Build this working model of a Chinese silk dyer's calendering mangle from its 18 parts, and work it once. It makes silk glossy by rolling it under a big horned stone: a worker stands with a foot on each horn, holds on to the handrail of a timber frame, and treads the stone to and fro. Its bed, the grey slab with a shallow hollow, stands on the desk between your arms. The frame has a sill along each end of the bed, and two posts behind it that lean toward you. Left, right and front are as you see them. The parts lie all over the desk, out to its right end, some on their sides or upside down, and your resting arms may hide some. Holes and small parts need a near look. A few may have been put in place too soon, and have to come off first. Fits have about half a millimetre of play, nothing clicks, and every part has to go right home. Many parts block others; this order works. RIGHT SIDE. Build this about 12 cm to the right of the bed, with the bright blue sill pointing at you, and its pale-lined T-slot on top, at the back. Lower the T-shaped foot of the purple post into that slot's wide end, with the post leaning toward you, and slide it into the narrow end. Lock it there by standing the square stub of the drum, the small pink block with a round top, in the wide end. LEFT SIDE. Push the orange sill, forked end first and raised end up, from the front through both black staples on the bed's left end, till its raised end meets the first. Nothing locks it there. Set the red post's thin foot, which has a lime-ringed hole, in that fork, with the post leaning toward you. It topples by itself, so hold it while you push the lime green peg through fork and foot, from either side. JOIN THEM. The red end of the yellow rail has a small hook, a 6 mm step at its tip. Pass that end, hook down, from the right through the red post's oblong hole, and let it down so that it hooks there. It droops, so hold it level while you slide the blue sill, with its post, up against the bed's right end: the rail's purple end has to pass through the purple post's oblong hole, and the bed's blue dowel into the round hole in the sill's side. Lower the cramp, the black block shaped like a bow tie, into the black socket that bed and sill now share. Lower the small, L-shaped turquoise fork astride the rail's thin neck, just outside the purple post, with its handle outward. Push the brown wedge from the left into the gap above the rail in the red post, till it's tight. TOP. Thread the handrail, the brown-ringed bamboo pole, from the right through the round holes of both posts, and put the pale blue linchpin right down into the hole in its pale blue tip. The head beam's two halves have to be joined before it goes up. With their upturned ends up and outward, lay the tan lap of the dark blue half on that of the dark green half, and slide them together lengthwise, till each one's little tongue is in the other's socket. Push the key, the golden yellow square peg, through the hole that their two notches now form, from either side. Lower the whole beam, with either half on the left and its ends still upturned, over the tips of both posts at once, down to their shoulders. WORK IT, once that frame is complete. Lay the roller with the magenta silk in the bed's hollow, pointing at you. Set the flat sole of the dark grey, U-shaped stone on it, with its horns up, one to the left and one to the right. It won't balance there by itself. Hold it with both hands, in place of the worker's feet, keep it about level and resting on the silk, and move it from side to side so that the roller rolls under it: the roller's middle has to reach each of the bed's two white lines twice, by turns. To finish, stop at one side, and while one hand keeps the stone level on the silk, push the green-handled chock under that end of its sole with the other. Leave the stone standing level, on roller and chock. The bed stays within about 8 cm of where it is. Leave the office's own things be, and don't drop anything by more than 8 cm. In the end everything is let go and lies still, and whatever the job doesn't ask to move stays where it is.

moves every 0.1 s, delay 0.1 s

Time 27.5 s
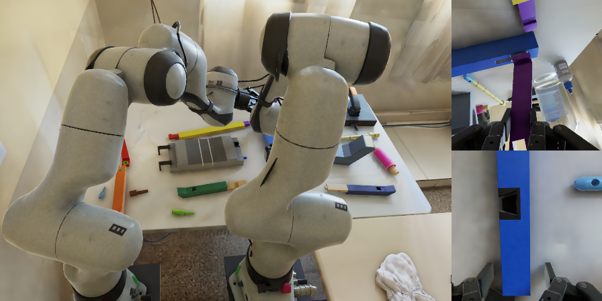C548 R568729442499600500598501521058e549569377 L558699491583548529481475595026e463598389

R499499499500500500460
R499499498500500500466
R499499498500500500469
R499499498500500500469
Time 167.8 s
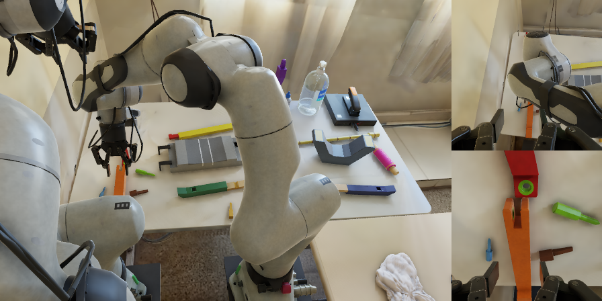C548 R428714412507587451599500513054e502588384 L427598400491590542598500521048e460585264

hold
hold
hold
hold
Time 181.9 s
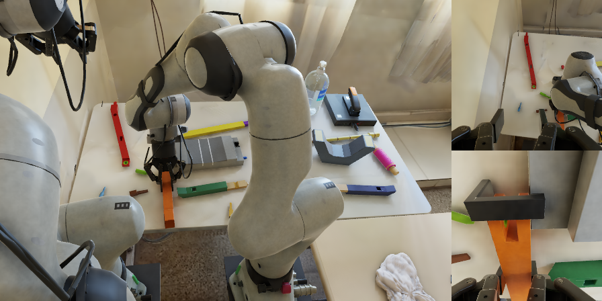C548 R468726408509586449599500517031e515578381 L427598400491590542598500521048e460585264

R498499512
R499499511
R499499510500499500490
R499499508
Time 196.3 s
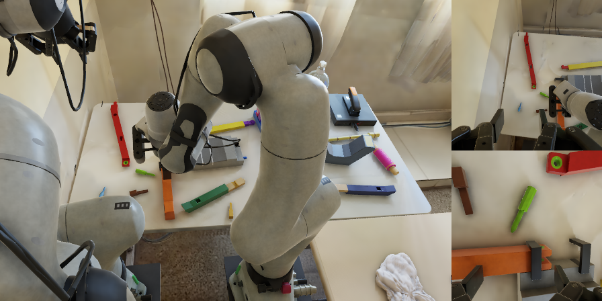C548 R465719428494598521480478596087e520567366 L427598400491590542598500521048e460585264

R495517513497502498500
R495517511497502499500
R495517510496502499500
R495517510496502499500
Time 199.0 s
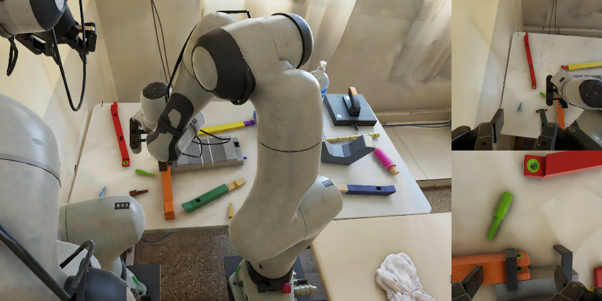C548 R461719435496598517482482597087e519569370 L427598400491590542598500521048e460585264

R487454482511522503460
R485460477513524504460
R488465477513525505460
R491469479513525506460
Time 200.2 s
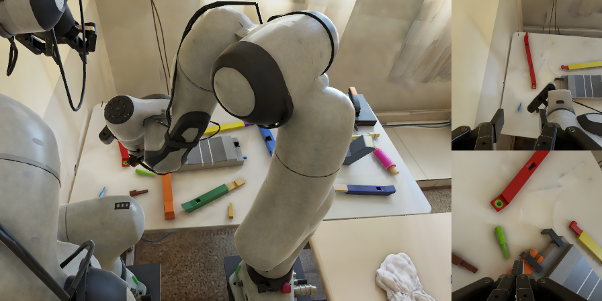C548 R453699422501590544551462577000e526561350 L427598400491590542598500521048e460585264

R540475466502519510500
R533479469501516509500
R526482468499514508500
R521485468497513507500
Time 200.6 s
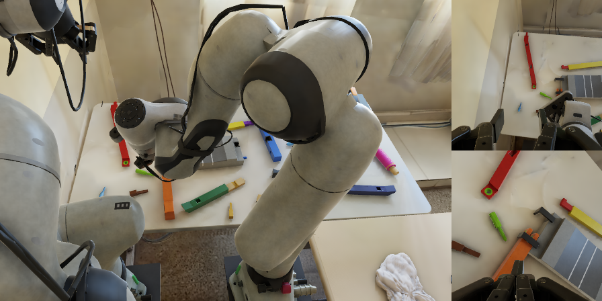C548 R461695416502590544565466568000e535558341 L427598400491590542598500521048e460585264

R518487467496513507500
R516488467495512507500
R518490460492515507500
R520492454489517508500
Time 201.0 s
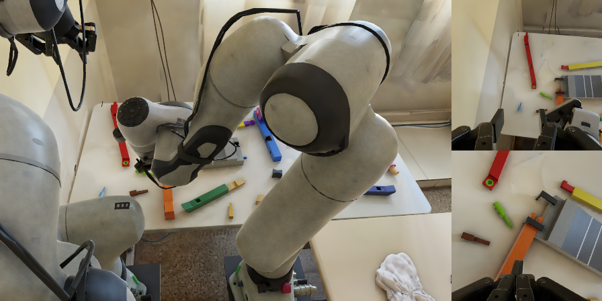C548 R464693408503593537575473561000e540558336 L427598400491590542598500521048e460585264

R521497449486518507500
R521502448485518507500
R520511450484518506500
R519518453484517505500
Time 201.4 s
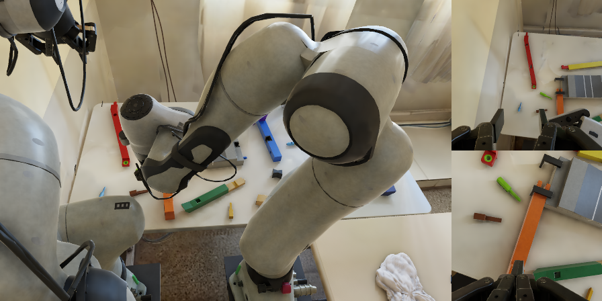C548 R467695395504598521587486548000e545558333 L427598400491590542598500521048e460585264

R516515465488512504500
R515518468488512503500
R514523467486513502500
R511522471488511502500
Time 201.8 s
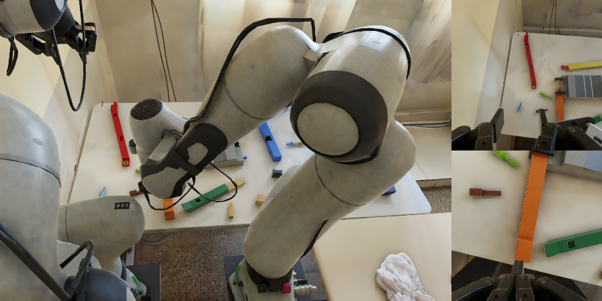C548 R471701384504600506593494536000e546558335 L427598400491590542598500521048e460585264

R511528471487511501500
R509532473487511500500
R508531476489510500500
R506532485493507500500
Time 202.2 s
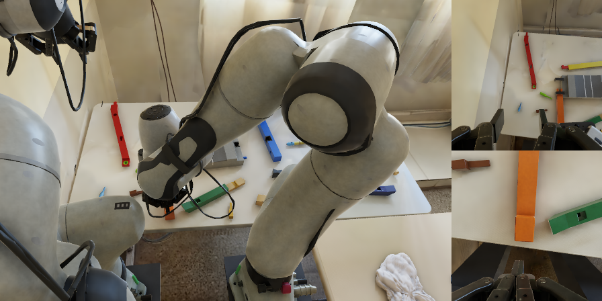C548 R473708375503600491597499525000e543558338 L427598400491590542598500521048e460585264

R505530493496505500500
R504527497498504500500
R503522500
R501517502
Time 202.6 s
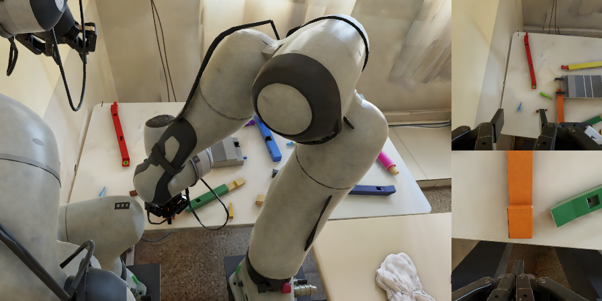C548 R475716372503599484598500520000e535558342 L427598400491590542598500521048e460585264

R500514504
R499512504
R500511504
R500511504
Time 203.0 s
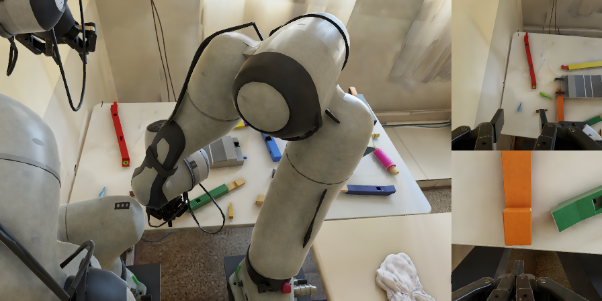C548 R475720372503599484598500519000e529559344 L427598400491590542598500521048e460585264

R500511504
R501509504
R501507504
R501504503
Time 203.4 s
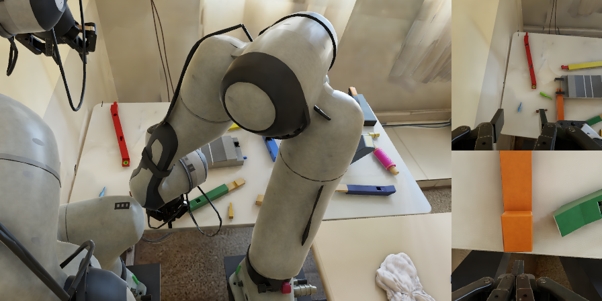C548 R474722373503599483598500519000e526560346 L427598400491590542598500521048e460585264

R501502503
R501501502
R501501502
R502501501
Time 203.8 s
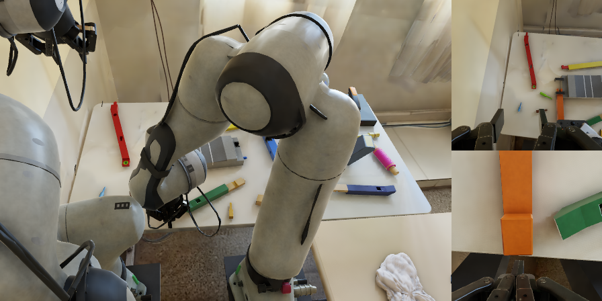C548 R474723373503599484598500519000e524560346 L427598400491590542598500521048e460585264

R503501500
R503501499
R503500499
R502500499
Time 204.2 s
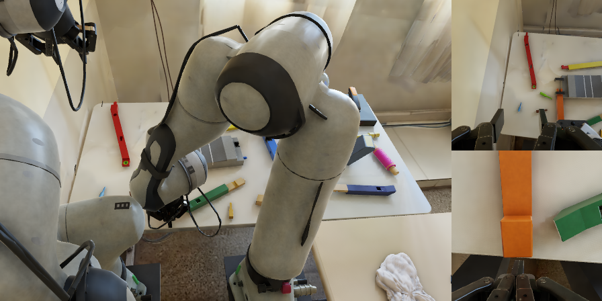C548 R474723374503599485598500519000e524561346 L427598400491590542598500521048e460585264

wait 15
R499498503
R498498506
R497498508
R497498511
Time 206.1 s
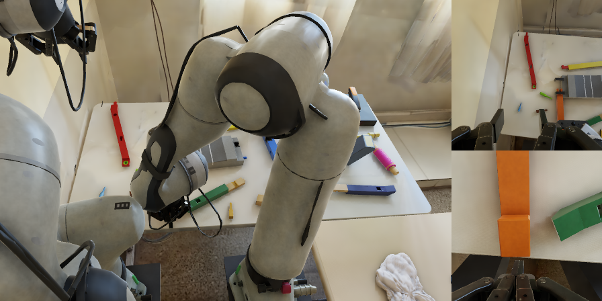C548 R475723374503599485598500519000e524561346 L427598400491590542598500521048e460585264

R497499513
R498500512
R498500513
R499501513
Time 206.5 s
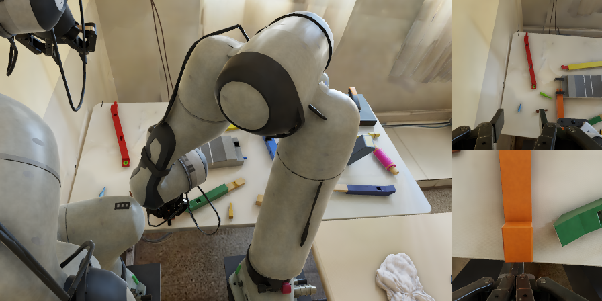C548 R473723376501599486598501518000e524561346 L427598400491590542598500521048e460585264

R499502514
R500503514498498498500
R500504515498498498500
R501505513498498497500
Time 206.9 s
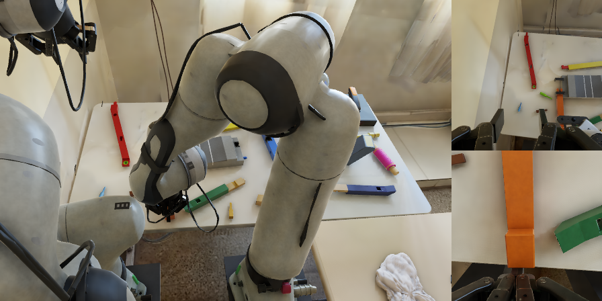C548 R472722378500599486598502518000e525561347 L427598400491590542598500521048e460585264

R500505514499498497500
R501506515499498497500
R501507516499498497500
R501507517499498497500
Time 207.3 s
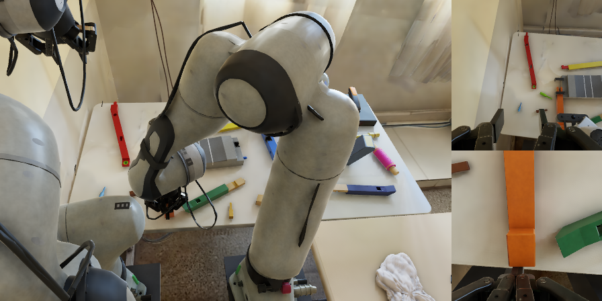C548 R472721380500599486598503518000e524561347 L427598400491590542598500521048e460585264

R501508518499498497500
R502508516499498497500
R502508516499498496500
R502508516498498496500
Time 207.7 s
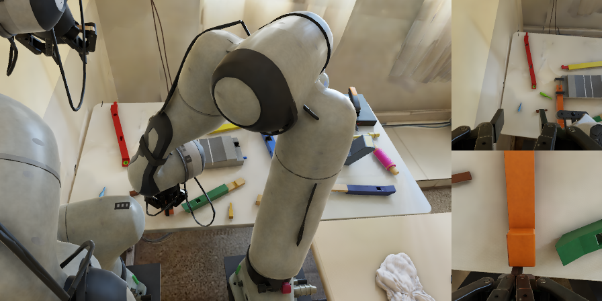C548 R471721383499599486598503518000e524561348 L427598400491590542598500521048e460585264

R502507517498498496500
R502507518499498497500
R502507519499498497500
R502508517499498497500
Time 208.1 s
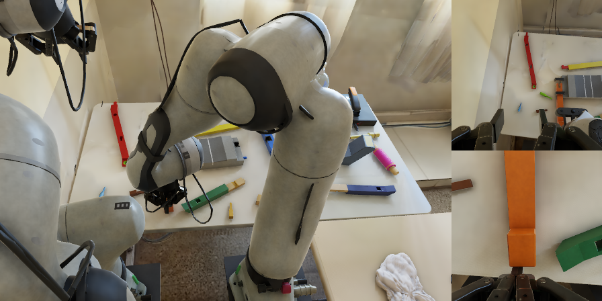C548 R470721385500599485598503518000e522561349 L427598400491590542598500521048e460585264

R502508516499498497500
R502508516499498496500
R502508517499498496500
R502508518499498496500
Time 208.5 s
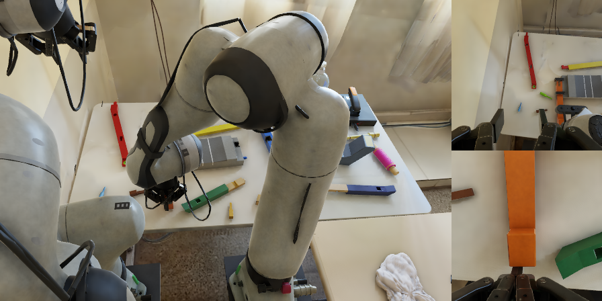C548 R470721387499599485598503517000e522562350 L427598400491590542598500521048e460585264

R502507520499498497500
R502507520500498497500
R503508520500498497500
R503508518499497497500
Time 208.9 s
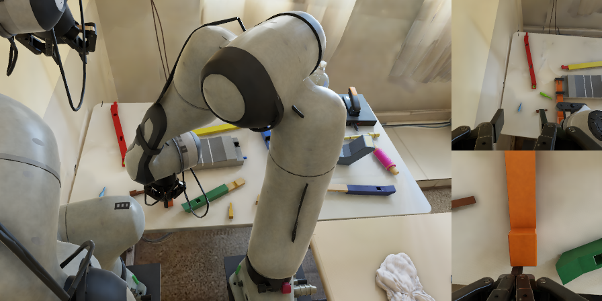C548 R469721390499599485598503517000e521562350 L427598400491590542598500521048e460585264

R503508518499497496500
R503508518499498496500
R503508519499498496500
R504508517499497496500
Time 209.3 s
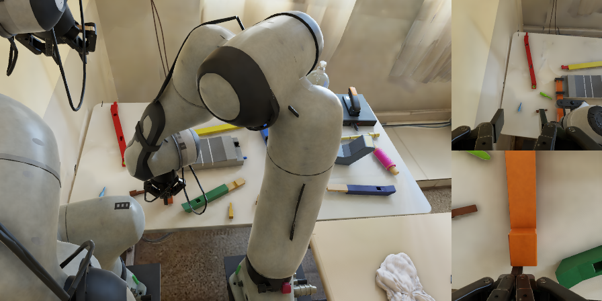C548 R469721393499599485598503517000e520563351 L427598400491590542598500521048e460585264

R504508517499497496500
R504508517499497496500
R504508518499498496500
R504508519499498496500
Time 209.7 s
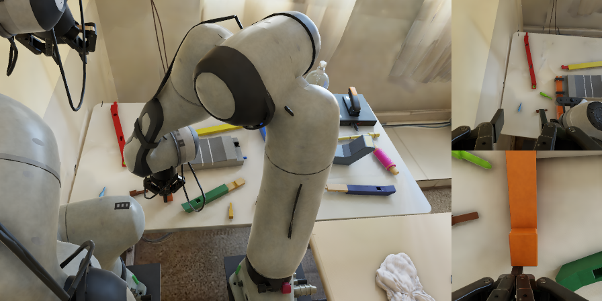C548 R468721395499599485598503517000e519563352 L427598400491590542598500521048e460585264

R504508520499497496500
R505508517499497496500
R505509517499497496500
R505509517500497496500
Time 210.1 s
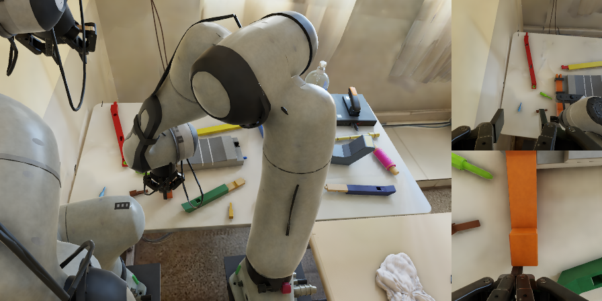C548 R468721398499599485598503517000e518564353 L427598400491590542598500521048e460585264

R504508518500497496500
R504508519499497496500
R504508520499497496500
R505508518499497496500
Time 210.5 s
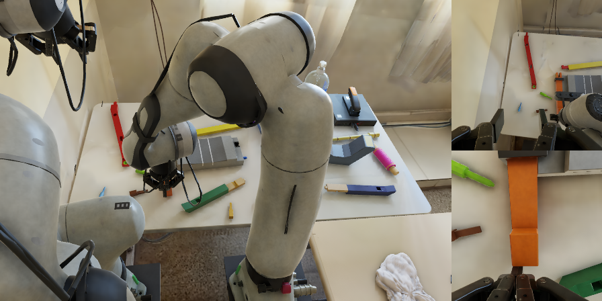C548 R467721400499599485598504517000e517564354 L427598400491590542598500521048e460585264

R506509518499498496500
R506509518499498496500
R505509518499497496500
R505508519499497496500
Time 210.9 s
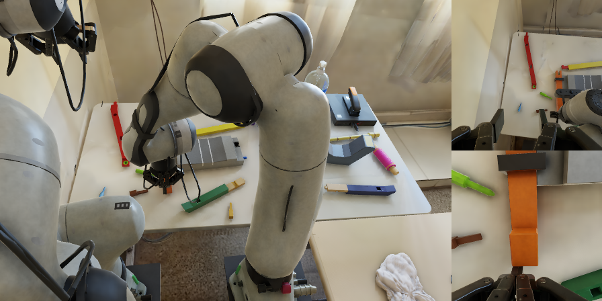C548 R467721403499599485598504517000e516565355 L427598400491590542598500521048e460585264

R504508519499497496500
R505508517499498496500
R505509517499497496500
R506509517499497496500
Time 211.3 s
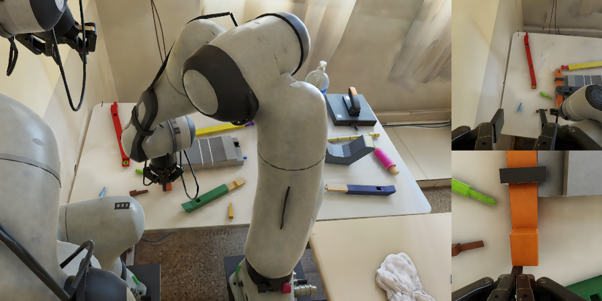C548 R466721406499599485598504517000e515565356 L427598400491590542598500521048e460585264

R505509518499497496500
R505509519499498496500
R505509520499498496500
R506509518499497496500
